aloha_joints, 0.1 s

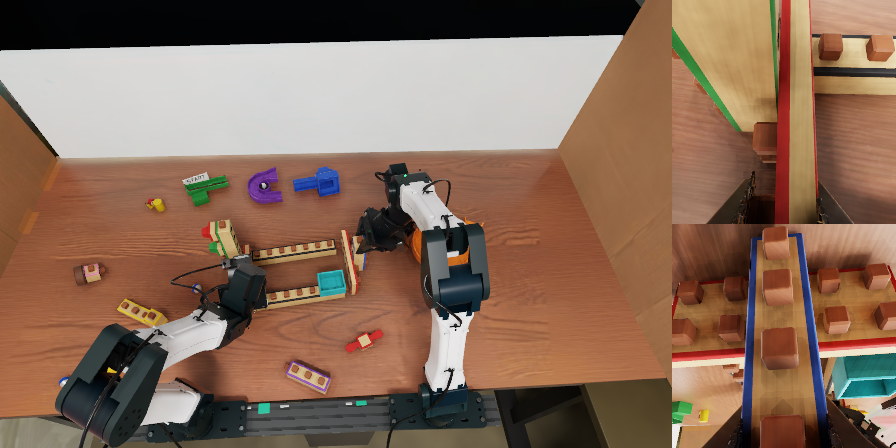R joints 8 114 88 -63 -36 93, 367 -111 108, -6 57 -82, -99 -11 -1, 32. L joints -30 77 23 4 -24 -28, 296 169 52, 72 8 -69, 12 -99 1, 27. Camera -150 -30 964, 56 -2 -83, -4 -100 0
[-0.519, 1.337, 0.402, 0.077, -0.423, -0.486, 0.26, 0.141, 1.984, 1.538, -1.105, -0.624, 1.629, 0.31]

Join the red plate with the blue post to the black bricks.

[-0.519, 1.337, 0.402, 0.077, -0.423, -0.486, 0.00, 0.157, 1.969, 1.516, -1.101, -0.631, 1.635, 0.00]
